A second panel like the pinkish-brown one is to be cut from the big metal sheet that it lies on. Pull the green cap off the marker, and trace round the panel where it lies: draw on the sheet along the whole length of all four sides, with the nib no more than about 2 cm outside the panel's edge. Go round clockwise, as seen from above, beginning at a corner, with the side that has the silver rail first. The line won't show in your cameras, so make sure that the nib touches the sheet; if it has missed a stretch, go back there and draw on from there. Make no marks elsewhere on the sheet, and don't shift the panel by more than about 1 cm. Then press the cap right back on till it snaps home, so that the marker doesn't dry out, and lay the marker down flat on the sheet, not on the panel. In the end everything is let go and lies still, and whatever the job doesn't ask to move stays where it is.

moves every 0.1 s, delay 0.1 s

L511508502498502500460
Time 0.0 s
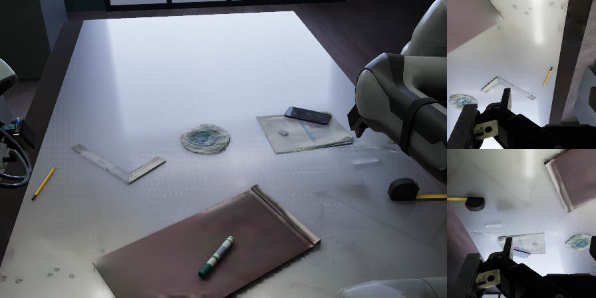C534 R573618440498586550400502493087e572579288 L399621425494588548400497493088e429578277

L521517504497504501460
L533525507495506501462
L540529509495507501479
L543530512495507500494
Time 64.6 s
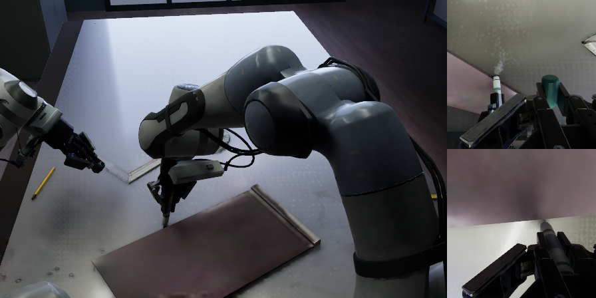C534 R463706485480598490419478446020e533584404 L417688508564576500499500600019e387591397

R534513521
R530514518
R522513514
R515513511
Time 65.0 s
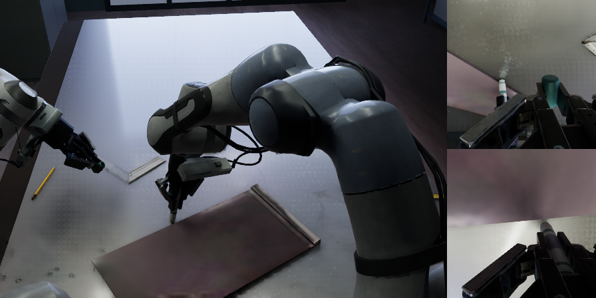C534 R468706488480597491419478446020e534584405 L417688508564576500499500600019e387591397

R511513509
R508513508
R505513506
R503513506
R503513506
R503513506
R503513506
R503513506
R503513506
R503513506
R503513506
R503513506
R504513506
R504513506
R504513506
R504513506
R504513506
R507511513
R510509520
R513509524
R516510527
R521510530
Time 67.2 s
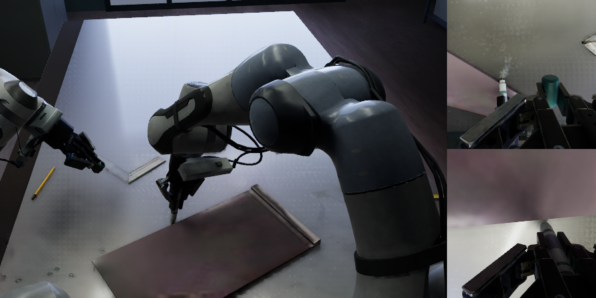C534 R468706488480597490419478446019e534584405 L417688508564576500499500600019e387591397

R526510533
R531510535
R533510536
R534510535
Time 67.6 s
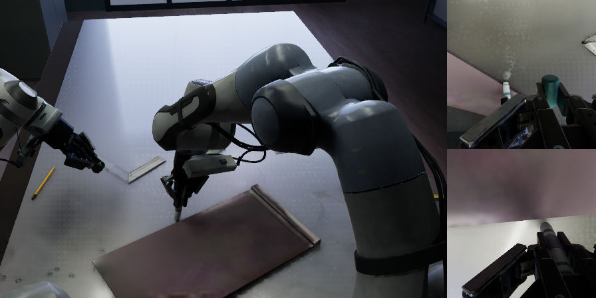C534 R472706491480597490419477446020e536585406 L417688508564576500499500600019e387591397

R534510535
R533510534
R533510534
R533510534
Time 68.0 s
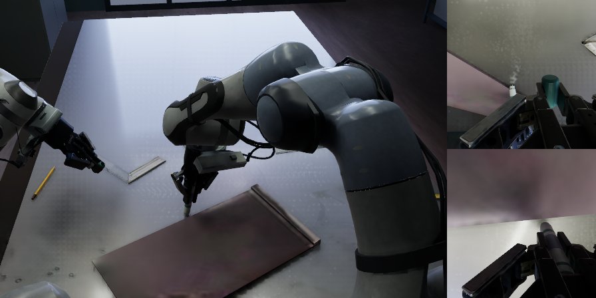C534 R477706495480597490419477446020e538585408 L417688508564576500499500600019e387591397

R534510534
R535510535
R535510535
R535510535
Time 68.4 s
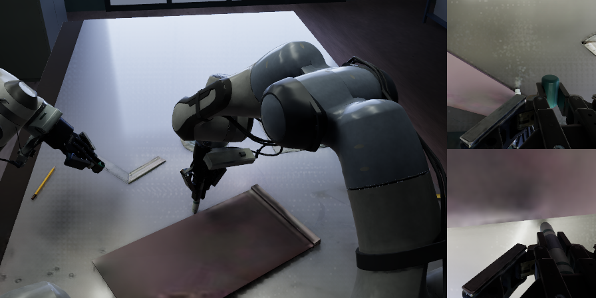C534 R483706498479597489419477446020e540586409 L417688508564576500499500600019e387591397

R535510534
R535510534
R536510534502501498490
R536510534502501498490
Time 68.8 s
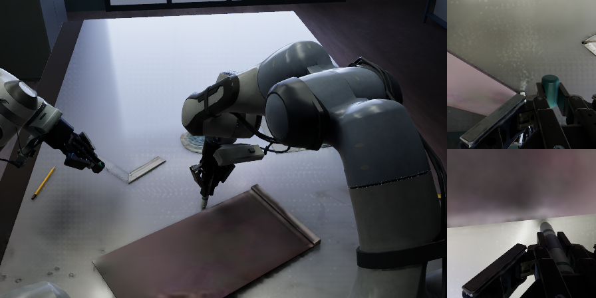C534 R489706502479597489419477446020e542587411 L417688508564576500499500600019e387591397

R537510534502501497490
R537510534502501497490
R537510534502500497490
R537510534502500497490
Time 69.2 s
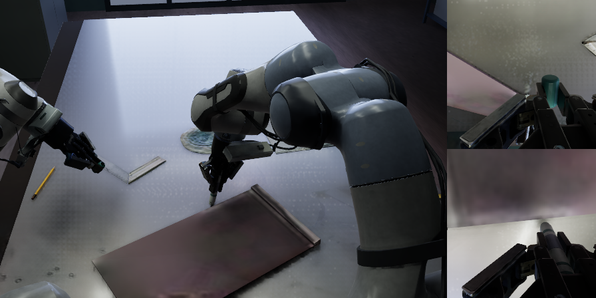C534 R495706506479597490419477446020e544588412 L417688508564576500499500600019e387591397

R538510534502501497490
R539510534502501497490
R539510534502501497490
R540510533502501497490
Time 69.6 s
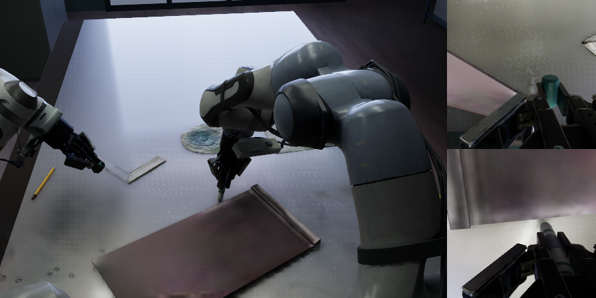C534 R500706510479597489419477446020e546590414 L417688508564576500499500600019e387591397

R540510533502501497490
R540510533502501497490
R540510533502500497490
R540510533502500497490
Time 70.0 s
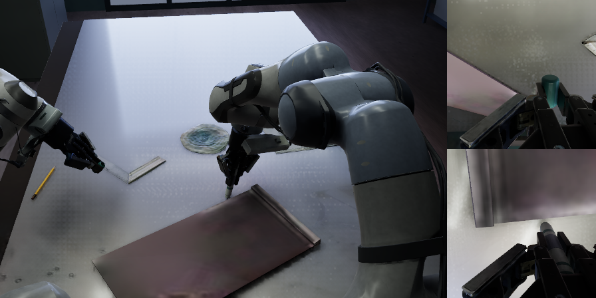C534 R506706514479597489419476446020e548591416 L417688508564576500499500600019e387591397

R541510533502501496490
R542510532503501495490
R543510532503501495490
R544510532504501493490
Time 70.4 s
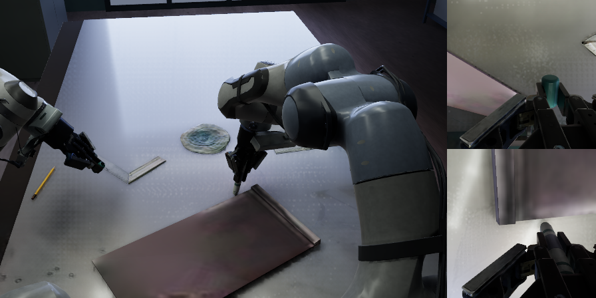C534 R512706518478597489419476446020e550593417 L417688508564576500499500600019e387591397

R545509532504501492490
R543509532505500491490
R541509532505500490490
R538510530505500490490
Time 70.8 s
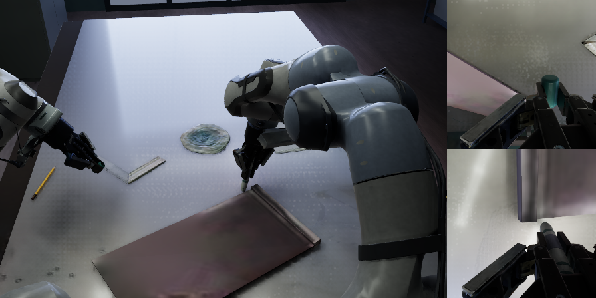C534 R518706522481598492418479446020e551595418 L417688508564576500499500600019e387591397

R536511529505500489490
R539513529506501489490
R540514530506501489490
R539514529505502490490
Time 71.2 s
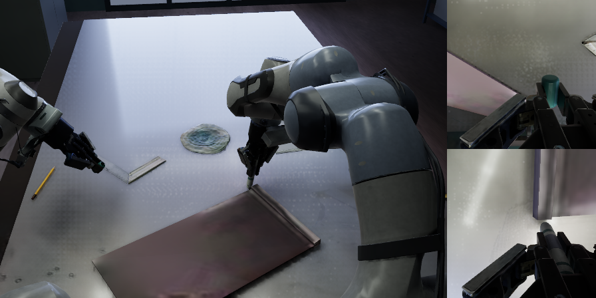C534 R522706524484599494418484445020e551596419 L417688508564576500499500600019e387591397

R531514524505502491490
R524514519504501492490
R520515515504501492490
R517514513504501492490
